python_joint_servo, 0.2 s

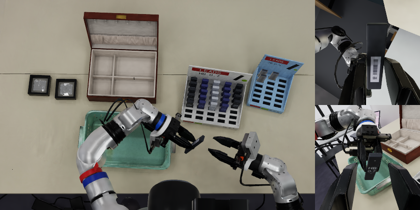R joints 6 -66 -26 -29 86 38 44, 223 -115 223, 39 92 -7, 84 -39 -37, 38. L joints -84 41 -67 16 106 -32 67, 233 -56 183, -45 -83 -33, 85 -28 -44, 19. Camera 1 35 1367, 28 1 -96, 3 -100 0
right.servo_j([0.105, -1.149, -0.458, -0.509, 1.496, 0.670, 0.770])
right.gripper.move(0.038)
left.servo_j([-1.460, 0.721, -1.163, 0.271, 1.854, -0.554, 1.176])
left.gripper.move(0.019)

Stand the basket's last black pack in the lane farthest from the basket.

right.servo_j([0.066, -1.154, -0.406, -0.514, 1.517, 0.678, 0.721])
left.servo_j([-1.505, 0.663, -1.196, 0.364, 1.890, -0.450, 1.279])
left.gripper.move(0.007)
